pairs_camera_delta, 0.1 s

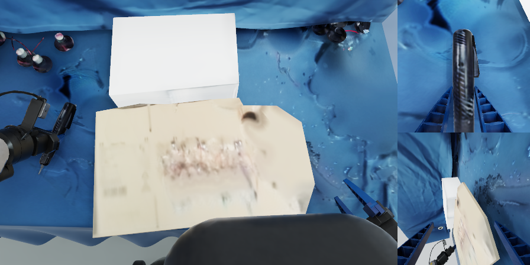R 349 147 738, -44 -70 56, 16 56 82, 100. L -422 6 904, 15 -19 97, 96 27 -9, 36. Camera 899, 0 -30 -96

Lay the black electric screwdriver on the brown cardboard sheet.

R: position x=+0 y=+0 z=+0 rotation rx=+0.1 ry=-0.1 rz=+0.1 grip=+1 | L: position x=-2 y=-7 z=-11 rotation rx=+0.5 ry=-0.2 rz=+0.0 grip=-36
